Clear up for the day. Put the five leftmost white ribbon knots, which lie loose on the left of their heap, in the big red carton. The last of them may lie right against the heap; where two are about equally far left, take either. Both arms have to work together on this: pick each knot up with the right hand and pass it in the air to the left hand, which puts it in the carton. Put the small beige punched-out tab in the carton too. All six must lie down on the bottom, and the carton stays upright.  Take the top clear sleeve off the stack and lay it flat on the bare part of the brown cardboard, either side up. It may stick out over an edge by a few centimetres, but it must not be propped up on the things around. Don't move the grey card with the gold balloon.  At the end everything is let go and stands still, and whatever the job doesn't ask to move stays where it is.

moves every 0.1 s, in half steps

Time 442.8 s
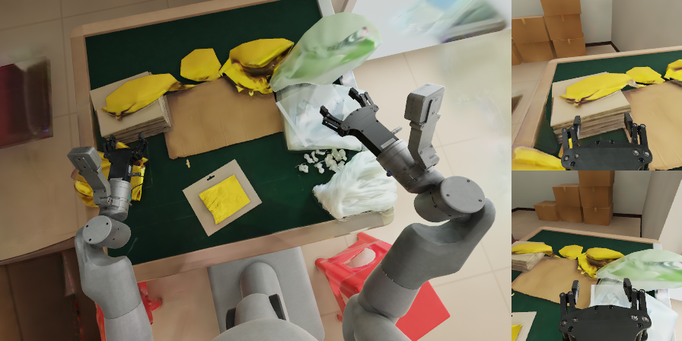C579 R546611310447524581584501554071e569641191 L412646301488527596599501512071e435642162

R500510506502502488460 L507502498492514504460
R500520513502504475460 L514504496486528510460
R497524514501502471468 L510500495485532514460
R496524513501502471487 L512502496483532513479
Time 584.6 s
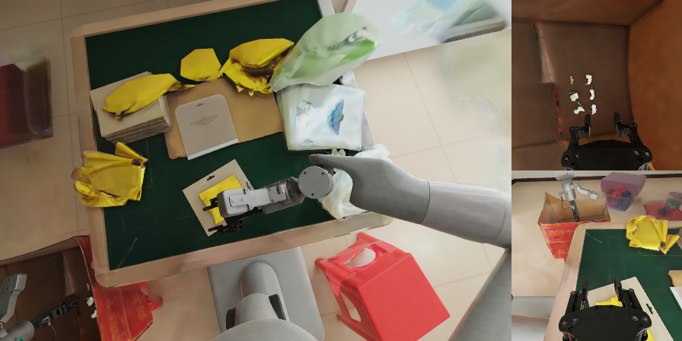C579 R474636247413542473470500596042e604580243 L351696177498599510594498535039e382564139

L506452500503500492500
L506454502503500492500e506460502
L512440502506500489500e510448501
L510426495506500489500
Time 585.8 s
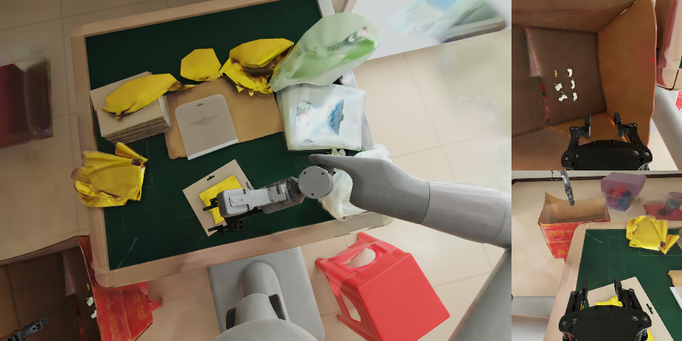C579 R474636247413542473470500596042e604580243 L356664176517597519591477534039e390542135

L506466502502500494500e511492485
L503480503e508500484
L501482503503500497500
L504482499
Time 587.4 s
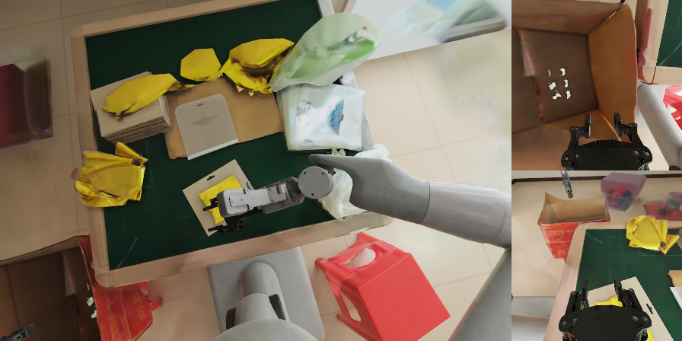C579 R474636247413542473470500596042e604580243 L358655177522595521590472533039e393540131

hold
hold
hold
hold
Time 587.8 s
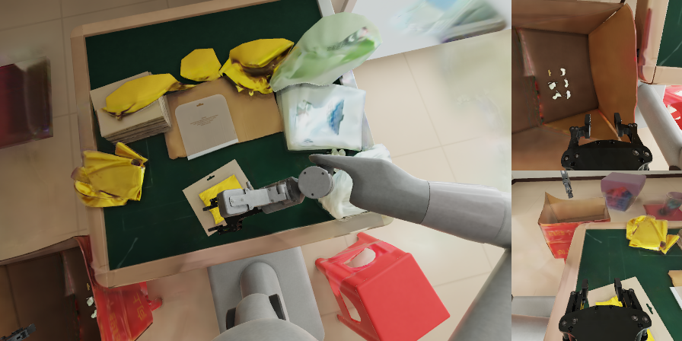C579 R474636247413542473470500596042e604580243 L358655176522595521590472533039e393540130

hold
hold
hold
hold
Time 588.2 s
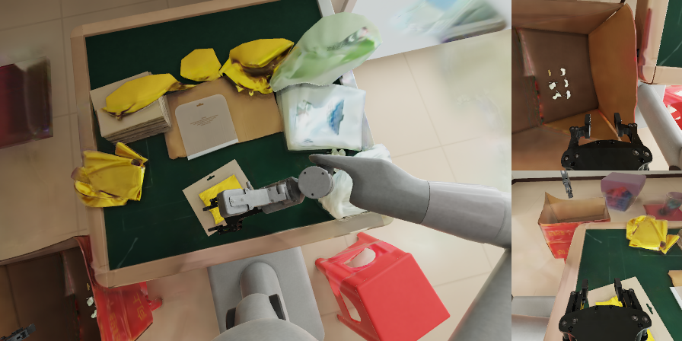C579 R474636247413542473470500596042e604580243 L358655176522595521590472533039e393540130

done
